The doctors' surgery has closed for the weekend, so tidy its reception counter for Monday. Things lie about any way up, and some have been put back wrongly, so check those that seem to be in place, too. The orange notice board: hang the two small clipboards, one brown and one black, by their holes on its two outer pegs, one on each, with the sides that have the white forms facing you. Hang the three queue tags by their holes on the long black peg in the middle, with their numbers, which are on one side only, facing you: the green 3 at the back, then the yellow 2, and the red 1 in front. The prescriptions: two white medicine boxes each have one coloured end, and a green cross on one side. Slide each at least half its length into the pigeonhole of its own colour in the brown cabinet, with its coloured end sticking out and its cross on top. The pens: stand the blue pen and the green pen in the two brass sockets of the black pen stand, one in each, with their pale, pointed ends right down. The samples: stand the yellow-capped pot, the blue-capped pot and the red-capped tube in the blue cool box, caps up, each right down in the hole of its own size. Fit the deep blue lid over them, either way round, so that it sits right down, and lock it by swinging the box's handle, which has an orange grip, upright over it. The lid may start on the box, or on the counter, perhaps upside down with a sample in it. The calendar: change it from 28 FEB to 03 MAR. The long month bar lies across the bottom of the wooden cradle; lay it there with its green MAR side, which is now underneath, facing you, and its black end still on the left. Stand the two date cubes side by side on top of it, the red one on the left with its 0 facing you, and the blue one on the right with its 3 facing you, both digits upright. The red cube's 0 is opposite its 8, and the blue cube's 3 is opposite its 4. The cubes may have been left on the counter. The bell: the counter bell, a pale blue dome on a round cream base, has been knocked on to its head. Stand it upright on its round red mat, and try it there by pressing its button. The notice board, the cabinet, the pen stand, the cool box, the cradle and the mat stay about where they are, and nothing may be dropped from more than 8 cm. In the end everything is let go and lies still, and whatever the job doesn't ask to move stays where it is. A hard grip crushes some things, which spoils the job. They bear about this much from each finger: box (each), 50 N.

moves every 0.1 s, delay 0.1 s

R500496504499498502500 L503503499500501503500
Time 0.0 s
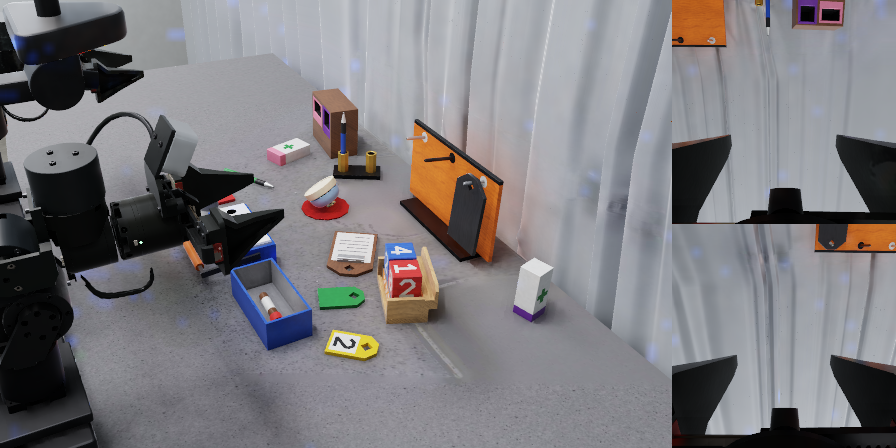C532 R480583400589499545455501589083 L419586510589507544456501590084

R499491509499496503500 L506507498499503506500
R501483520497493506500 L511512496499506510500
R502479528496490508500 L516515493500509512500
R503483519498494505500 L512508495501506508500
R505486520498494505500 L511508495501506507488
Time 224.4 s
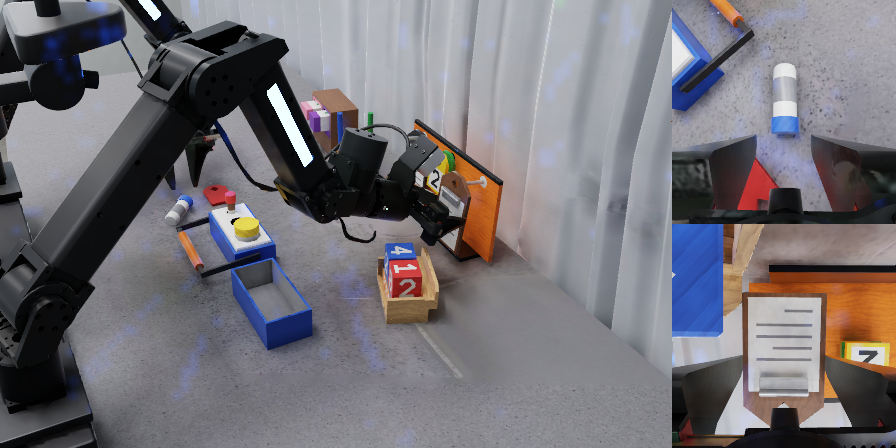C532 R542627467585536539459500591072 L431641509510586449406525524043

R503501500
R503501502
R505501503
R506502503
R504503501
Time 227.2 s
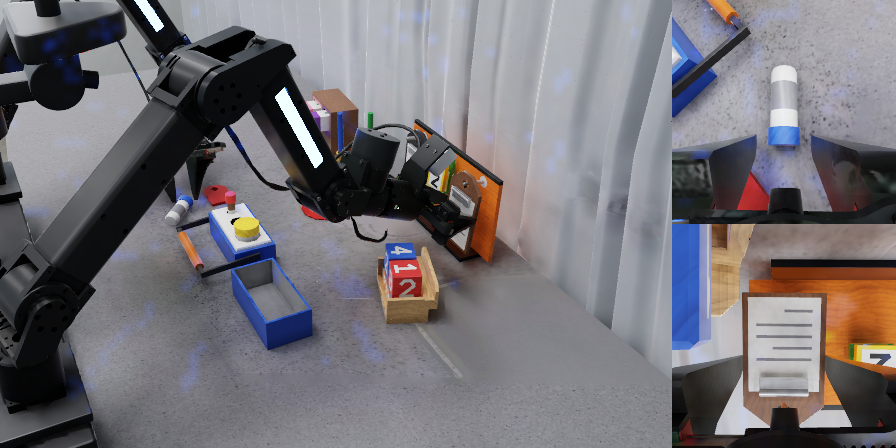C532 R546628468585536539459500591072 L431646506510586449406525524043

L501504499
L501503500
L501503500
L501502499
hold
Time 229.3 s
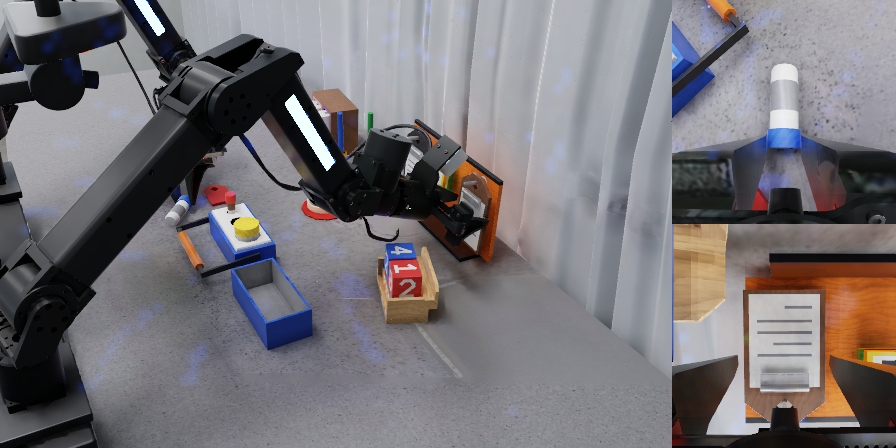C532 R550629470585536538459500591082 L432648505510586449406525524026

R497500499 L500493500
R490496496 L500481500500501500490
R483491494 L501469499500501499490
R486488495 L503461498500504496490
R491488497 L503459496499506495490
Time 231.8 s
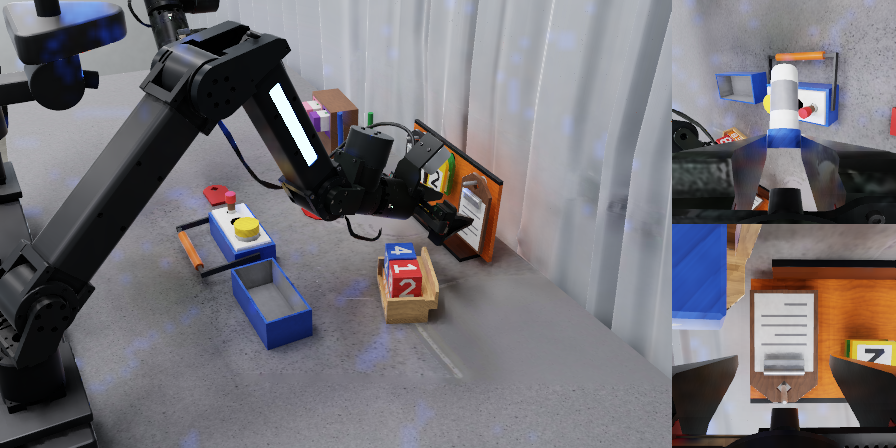C532 R544626467585536538459500591082 L442598495529578445475562574026

L512494488502515480490
L512493488502516480490
L512493488502516480490
L512493488502515480490
L512493488502515481490
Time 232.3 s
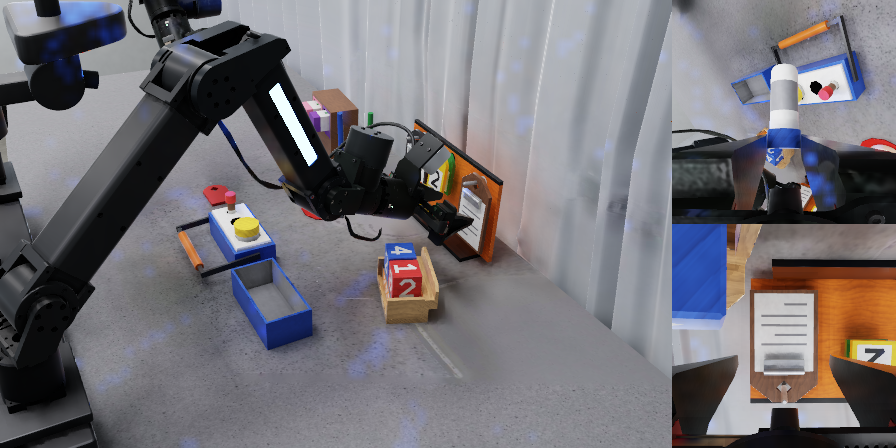C532 R544626467585536538459500591082 L446598490535573441509560579026

L512492488502515480490
L511493488502516480490
L511493488502516480490
L511493487502516481490
L511493487501515481490
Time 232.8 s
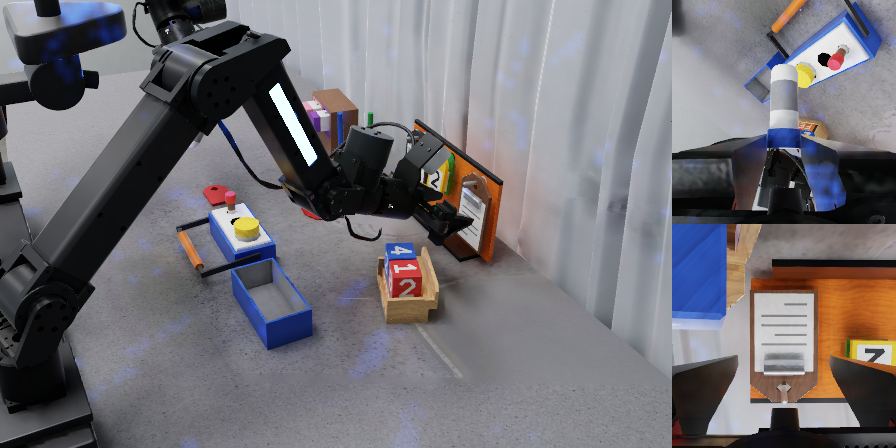C532 R544626467585536538459500591082 L451598486539567437542548577026

L511494487501515481490
L511493488501516481490
L510493487501516481490
L510492488501516480490
L510492487501516480490
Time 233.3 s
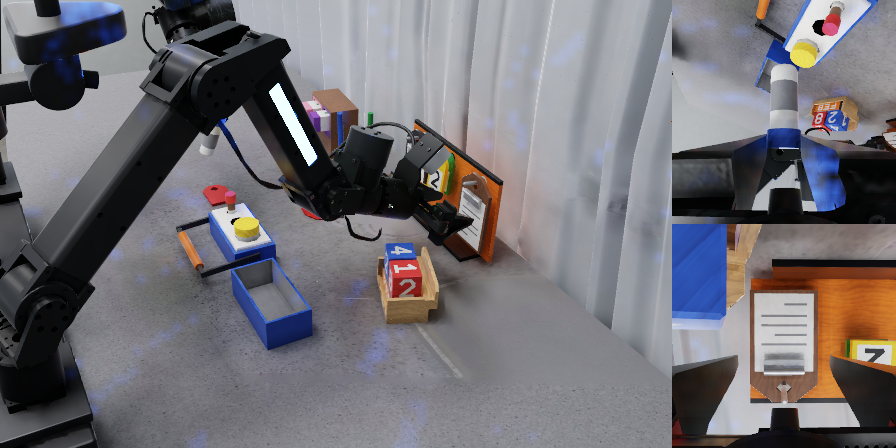C532 R544626467585536538459500591082 L455598482539560431569530565026

L511495488501516480490
L511497488501515481490
L510510490501513483490
L509522490500511485490
L506518493499508490490
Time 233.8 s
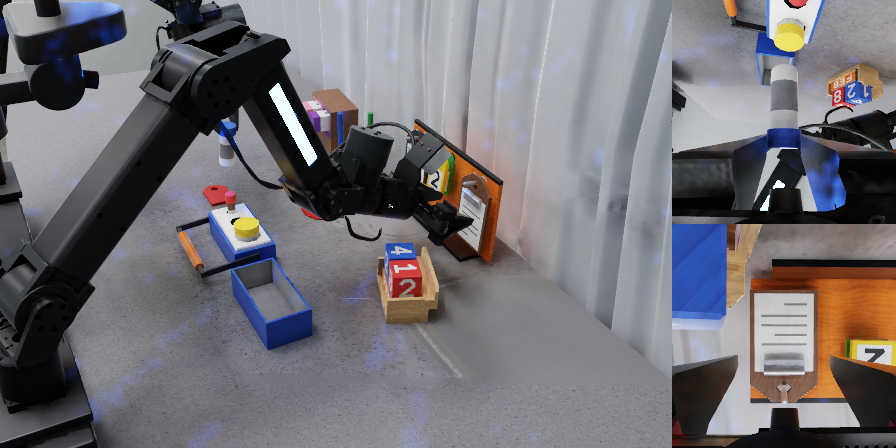C532 R544626467585536538459500591082 L459602478537555425587508549026

L504517495498504493490
L502517496497502495490
L502520496498502497490
L502515496498502497490
L502507497498501497490
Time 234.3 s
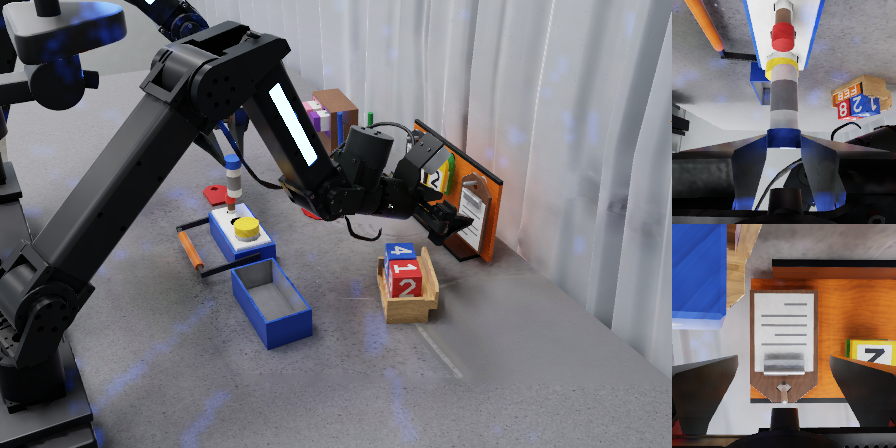C532 R544626467585536538459500591082 L460614477537553424590502544026

L501505497497500498490
L501504497497500498490
L500505496497500499490
L501500497497500499490
L501500496497500499490
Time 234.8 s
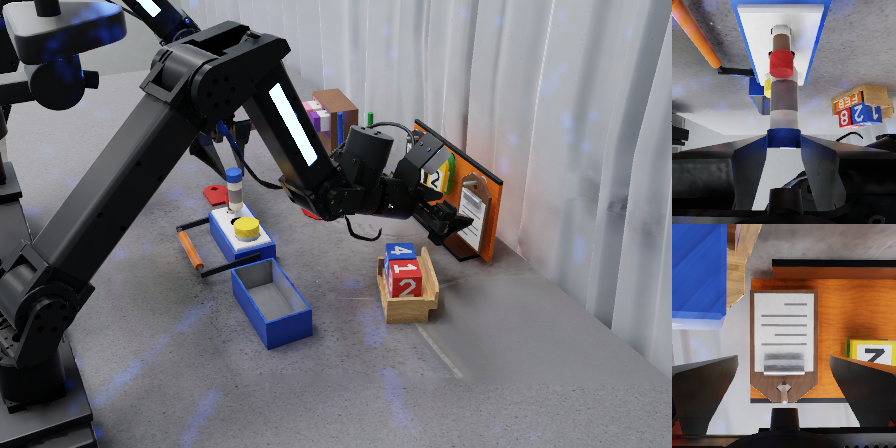C532 R544626467585536538459500591082 L459619477537553424590500544026

L501501495497500499490
L501501495497501499490
L502500495497500500490
L502500495497500500490
L502498496497500499490
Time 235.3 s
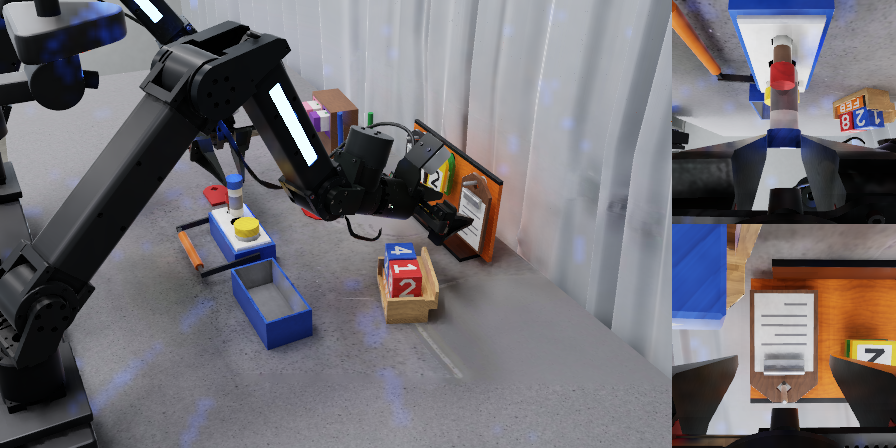C532 R544626467585536538459500591082 L460622477537553424590500543026

L501497497497500500490
L500496497497500500490
L500496497497500500490
L501495497497500500490
L501495497497500500490
L500495497497500499490
L500497498
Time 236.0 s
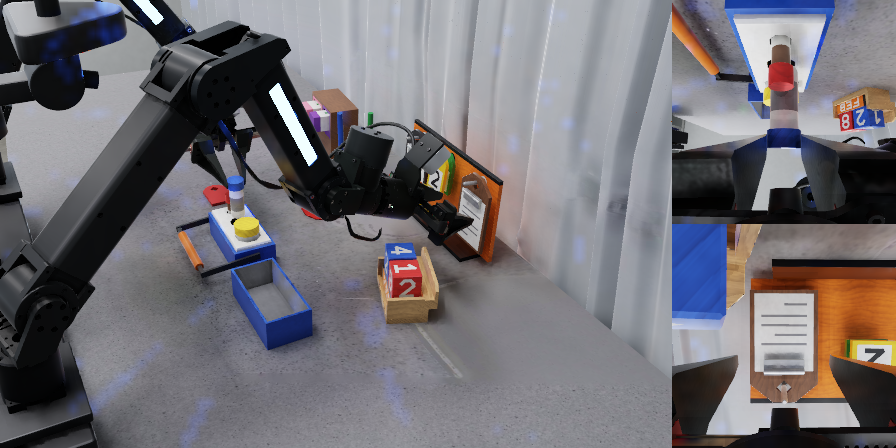C532 R544626467585536538459500591082 L460622476537552423590500544026

L500498499
hold
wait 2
L500500500499500501490
L500502499
L501503499
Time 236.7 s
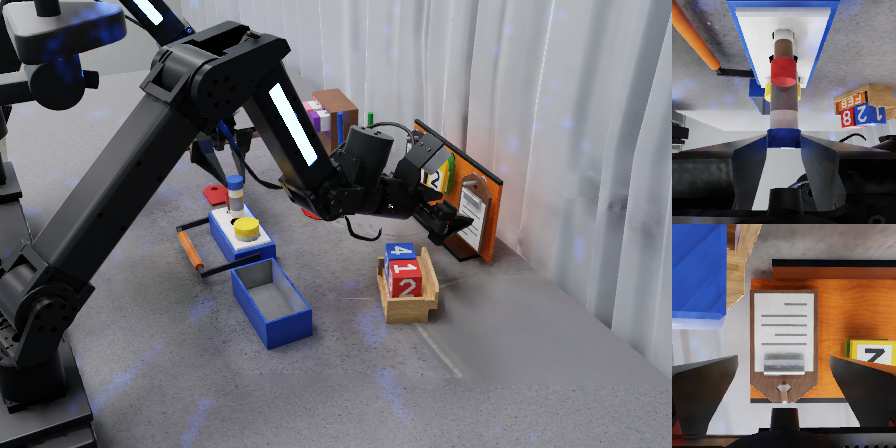C532 R544626467585536538459500591082 L460621476537550422590500543026

L500505499499500502490
L500507499
L500509499
L501507500
L500507500
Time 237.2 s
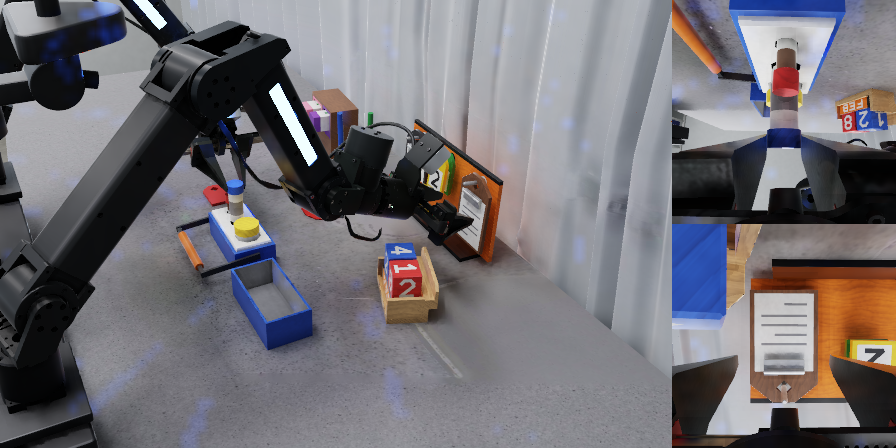C532 R544626467585536538459500591082 L460623475537550422590502544026

L500508500
L500508499
L499508500
L499509500
L499508500
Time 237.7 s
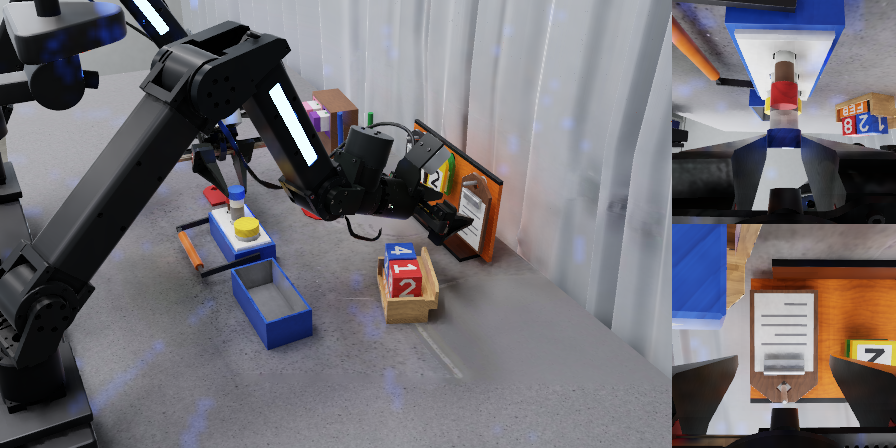C532 R544626467585536538459500591082 L460626475537550421590502543026

L499509500
L500510500
L499509500
L499508500
L499509500
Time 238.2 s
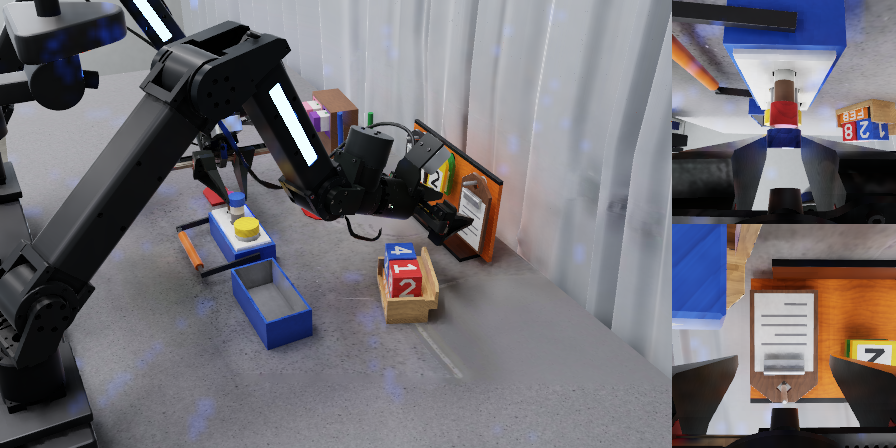C532 R544626467585536538459500591082 L460629475537550421590502543026

L499508500
L499509500
L500509500
L499509500
L499505500
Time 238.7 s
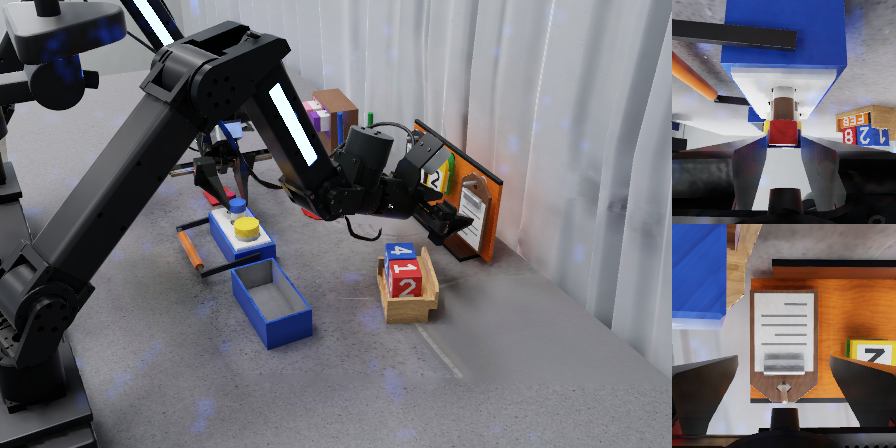C532 R544626467585536538459500591082 L460632475537550421590502543026

L499503500
L499503500
L499503500
L499503500
L499502500
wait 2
R497499498501502503500 L500501500500500500518
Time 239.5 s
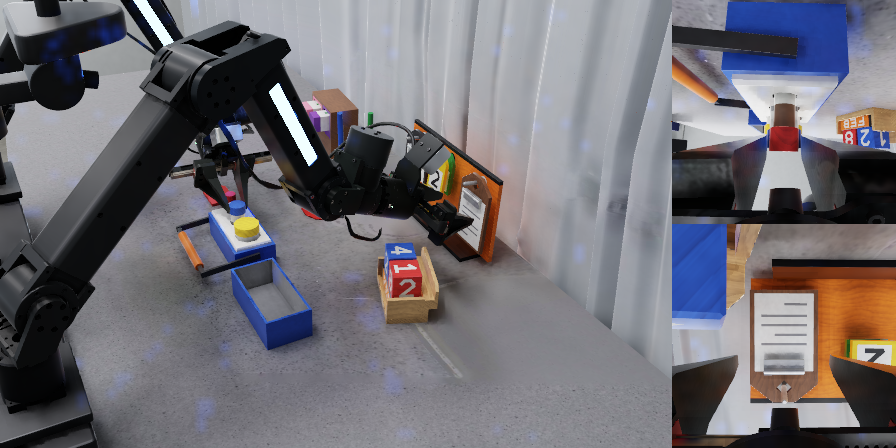C532 R544626467585536538459500591082 L460632475536550421590503543026

R493498496502503506500 L500501501500500500518
R485498492504506511500 L499500502500500500513
R479499489506508516500 L499499503
R475500487507509519500 L496493508
R474500485507510519500 L494488514
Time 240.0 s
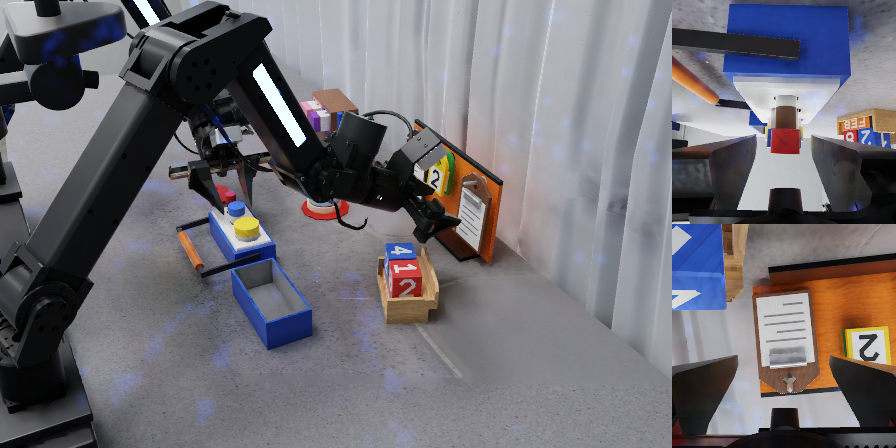C532 R538624464582545535466489594082 L459633475536550421590503543043

R473501484506510520500 L497476513501496498500
R473501484506510520500 L500468508501492496500
R474501485506510519500 L506462500501488495500
R474502486506509519500 L510462496501486495500
R480503490504507514500 L510472496501489496500
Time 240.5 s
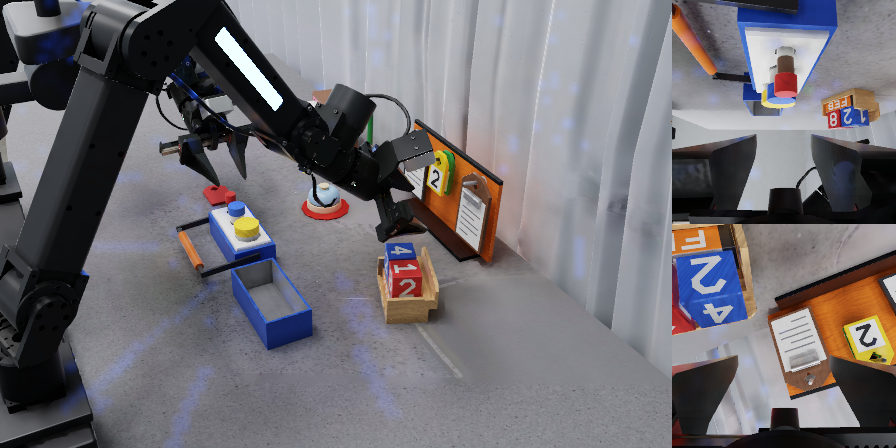C532 R527622457571564529487471595082 L459620479546549426585499553043

R479502489504507515500 L511475497499488495500
R476501487505508517500 L510475496498485494500
R472499485506509519500 L512477494497485492500
R472499484506510520500 L513483496495486491500
R471500483506511520500 L510491499496489493500
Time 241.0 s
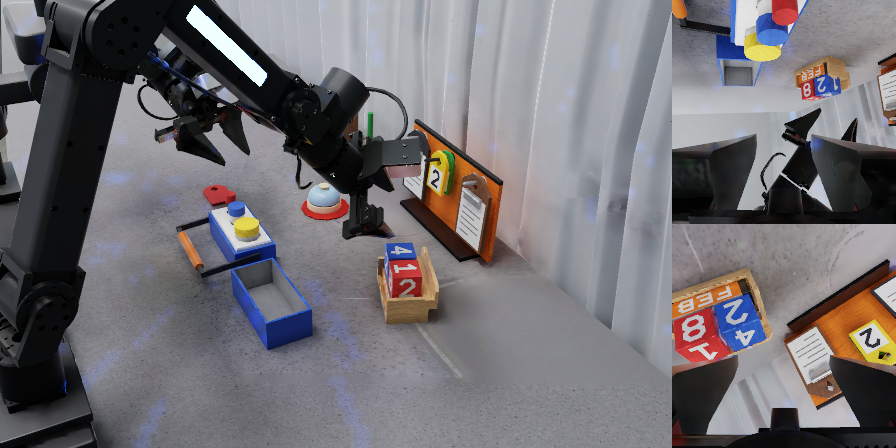C532 R516620453558577528507462592082 L462610475563542435573494568043

R471499483506511520500 L508492500497492494500
R471499484506510520500 L506494501499496496500
R471499484506510521500 L504495502500498497500
R471500484506511521500 L503497503
R470501484505511520500 L503498502
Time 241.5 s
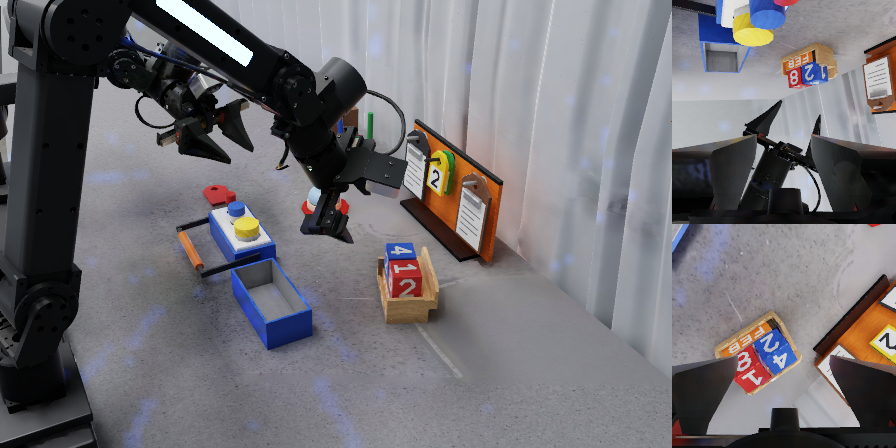C532 R504618446537588530533458584082 L463609474570536439568493573043

R471505484503512520500 L502498502
R472509484502513519500 L502499502
R473514484500514519500 L501499502
R473516485499515518500
R474518485498516518500
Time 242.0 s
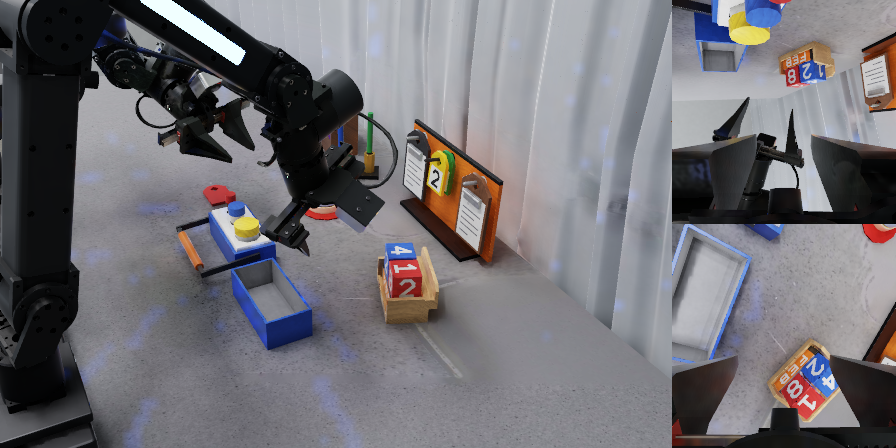C532 R492621440517594529560466573082 L464608474571536439567492574043

R474520485498516518500
R476520485497515517500
R478517487497513515500
R482513489498510513500
R485511491498509511500
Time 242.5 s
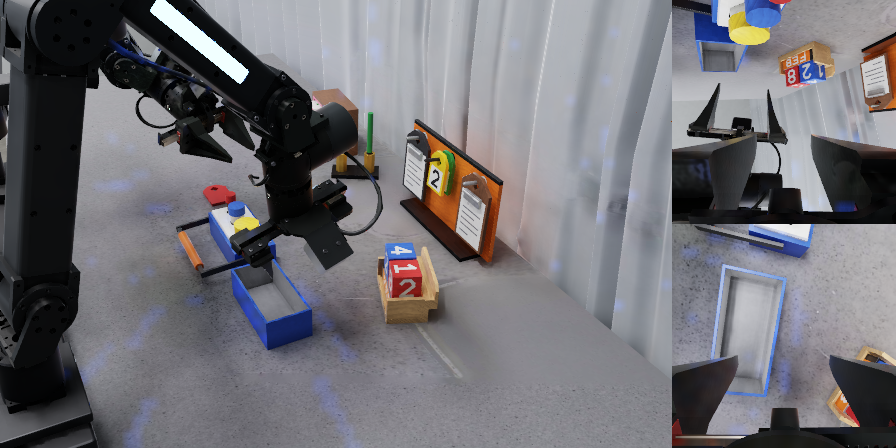C532 R483628435501597526580483558082 L464608475571536440567492574043

R487510491498507509500
R487508492497506508500
R489507493498505507500
R489506493498505507500
R491505494498504506500
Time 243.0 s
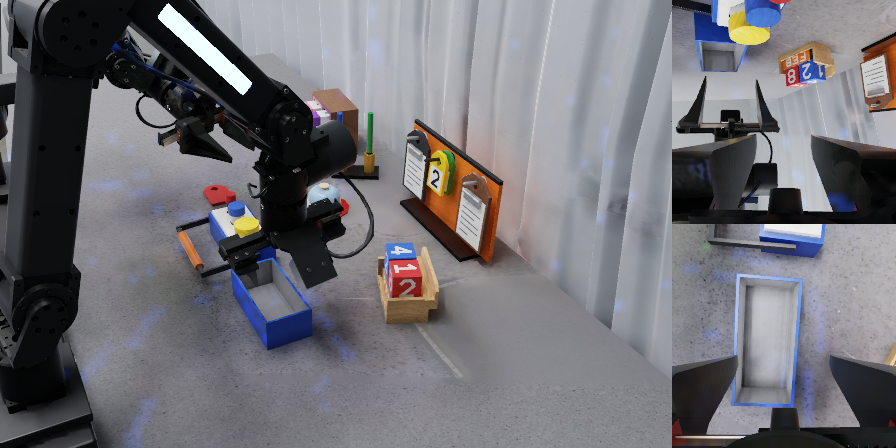C532 R479632433494596526586492550082 L464608475571536440567492574043

R491505494498504506500
R490506493498504506500
R491505493498503505500
R494503495498501503500
R496501496498500502500
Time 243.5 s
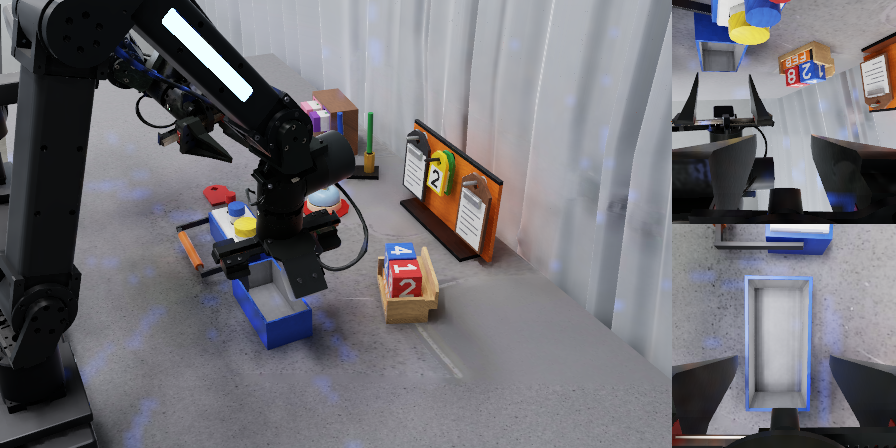C532 R477633432490596525589497546082 L464608475571536440567492574043

R496501497
R496501496
R497501496
R497501497
R498500498
R500500499
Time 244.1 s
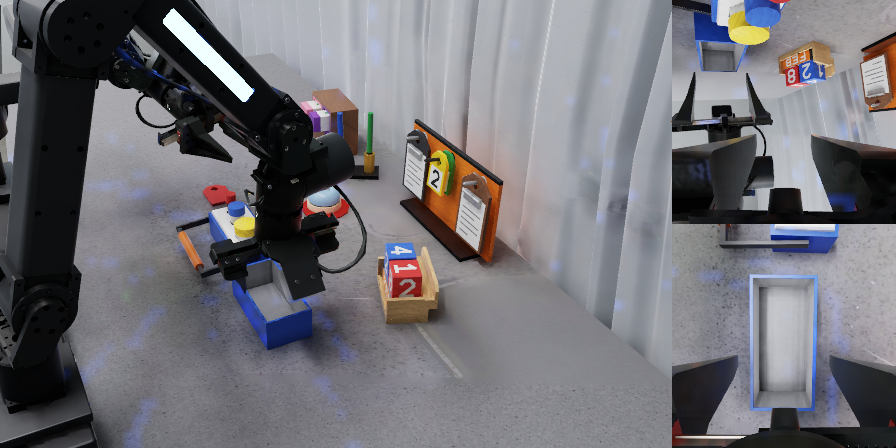C532 R476634431488596524589499546082 L464608475571536440567492574043

hold
hold
hold
hold
R499508502 L500500499500500500521
R498517504 L500500499500500500521
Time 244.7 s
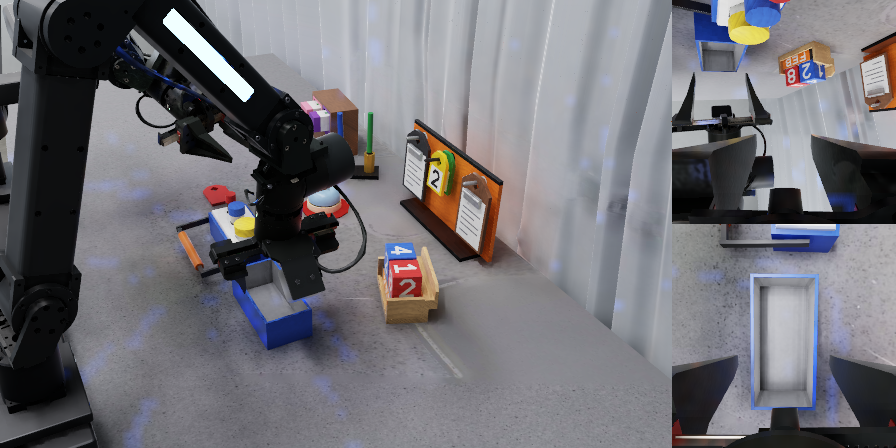C532 R476634431488596524589500546082 L464608475571536440567492574047

R497523506 L500500500500500500529
R497525507 L500500501500500500519
R499520506 L500500500500500500511
R500515505
R500508504
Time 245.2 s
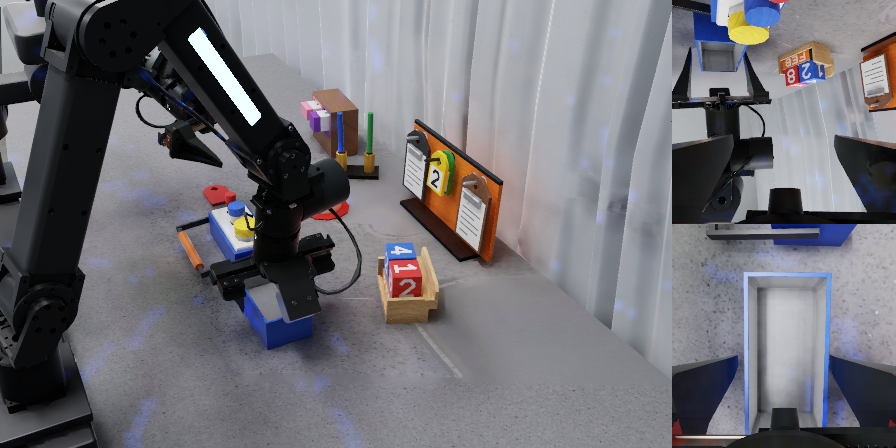C532 R475644433488596523589500546082 L464608475571536440567492574081

R499505502
R500503501500501500473
R500503500500501500473
R500502501500500500484
R500501501501500500490
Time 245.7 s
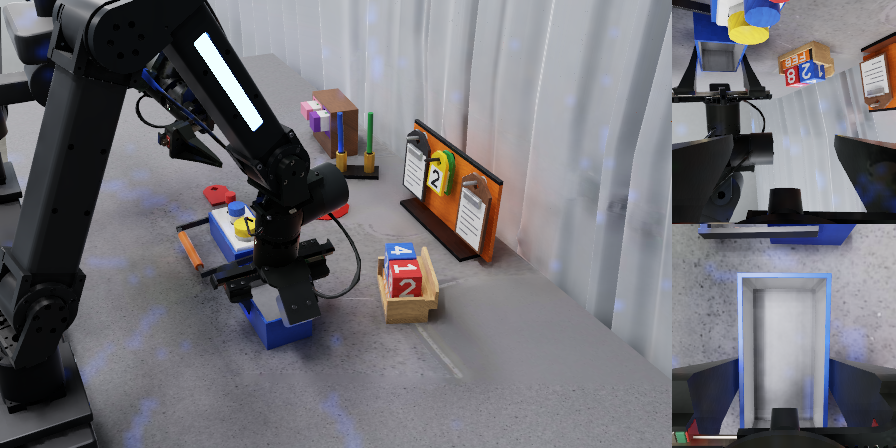C532 R475645434488596523589500546066 L464608475571536440567492574081

R500501501501500500490
R500501501501500500490
R499497501
R499494501
R500484502
R499475502502499501490
R500473509506497504490
R499475513509495507490
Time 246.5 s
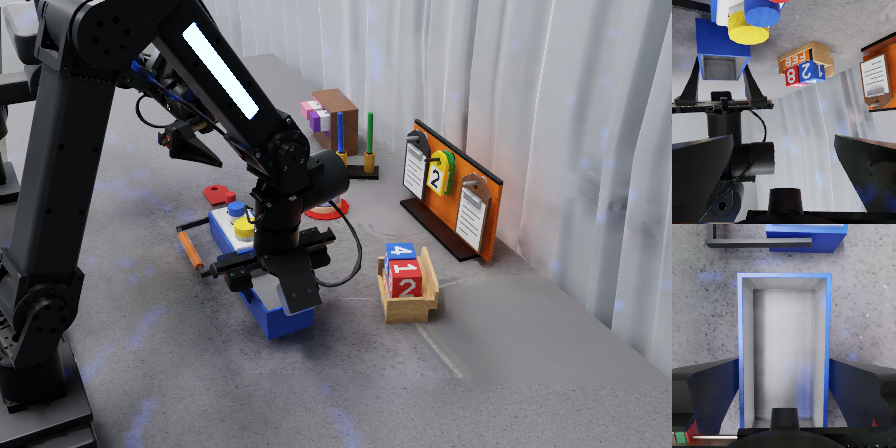C532 R475640434488596525589499546066 L464608475571536440567492574081

R498479519513493510490
R498482522516491511490
R498484523518490512490
R498483523518490512490
R498482524518490512490
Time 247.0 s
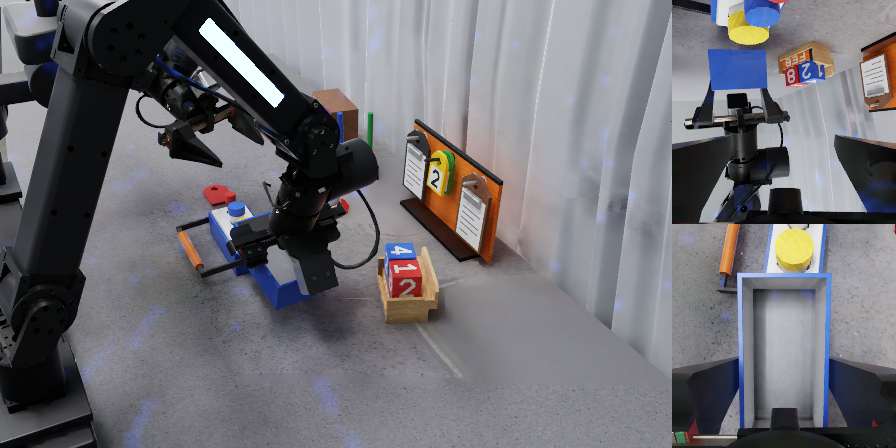C532 R476632443471586542583501555066 L464608475571536440567492574081

R497481525518491512490
R497481524519491512490
R498480524519491512490
R498481522518491512490
R497482519516492511490
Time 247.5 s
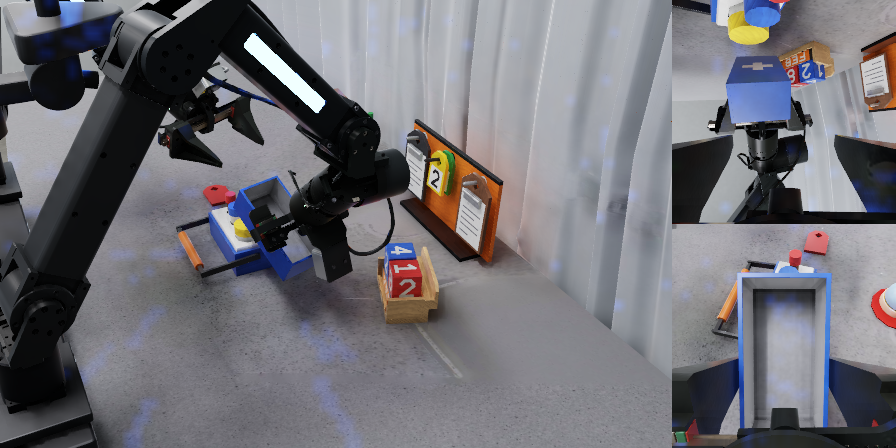C532 R477625454451567556575498567066 L464608475571536440567492574081

R496485515513494509490
R497486512511496508490
R498487511510496507490
R498488510509497506490
R498489508508498506490
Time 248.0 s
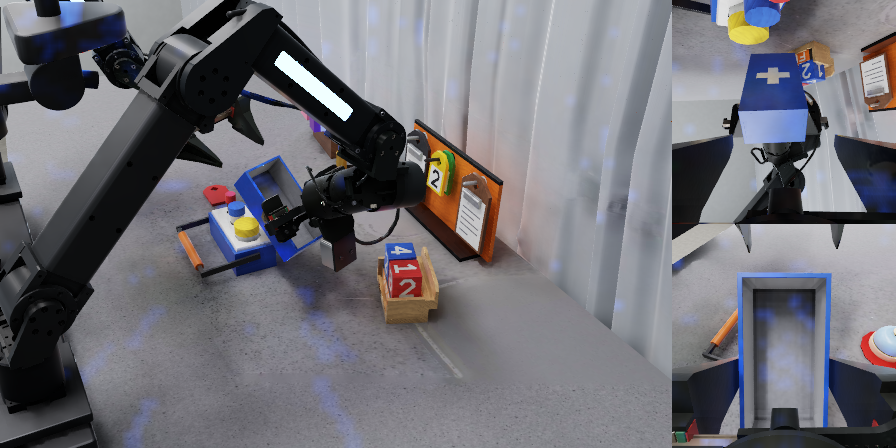C532 R477622460440552561569494572066 L464608475571536440567492574081

R498489508508498506490
R498491506506499504490
R498491506505499504490
R499490508506499505490
R498491506505499505490
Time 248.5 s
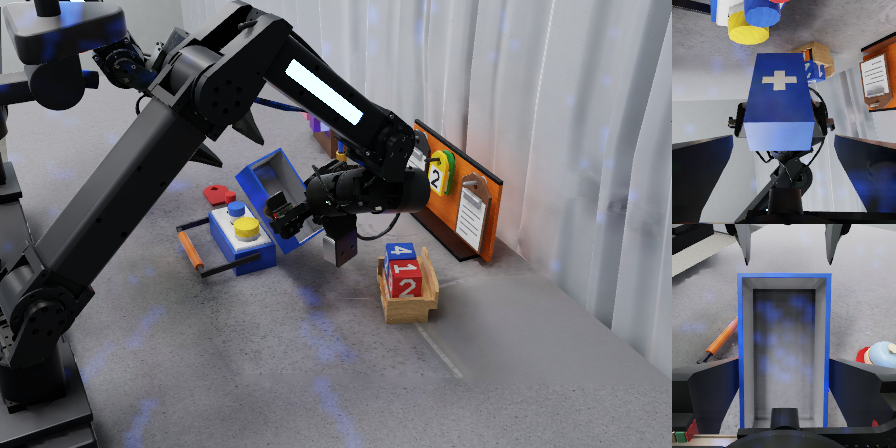C532 R477620462436545562567492574066 L464608475571536440567492574081

R498493503503500504490
R498494502502500502490
R499494503502501502490
R499495503502501502490
R499495503502501502490
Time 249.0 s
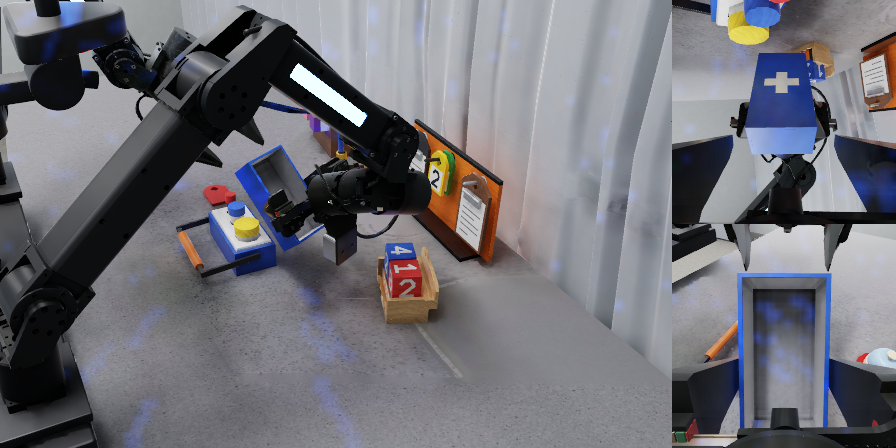C532 R477619463435543562566492575066 L464608475571536440567492574081

R499495502
R499497501
R499498500
hold
hold
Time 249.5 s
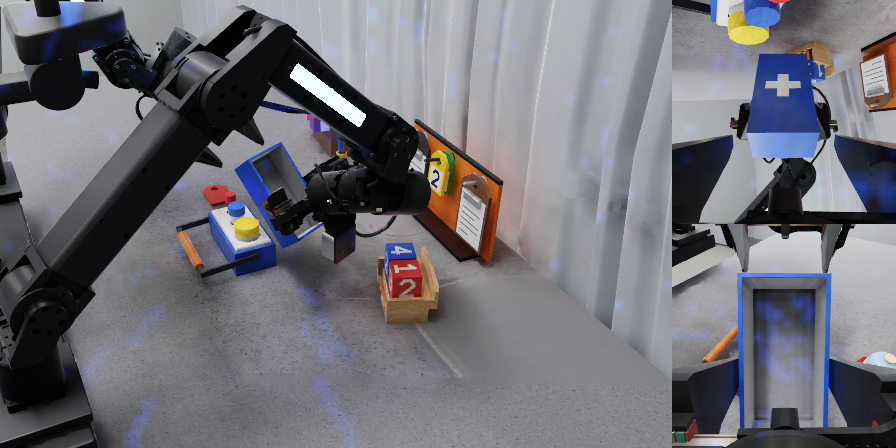C532 R477618464434541563567492574066 L464608475571536440567492574081

hold
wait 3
L502502499
L504504497
L509506493
L513506489
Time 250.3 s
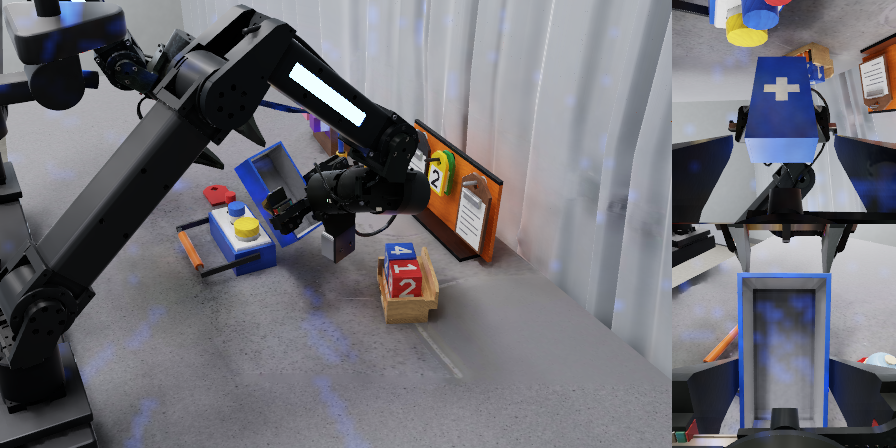C532 R477618464434541564567492574066 L465609474571536440567492574081

L516506487
L516506487
L510504491
L509504492
L509504492
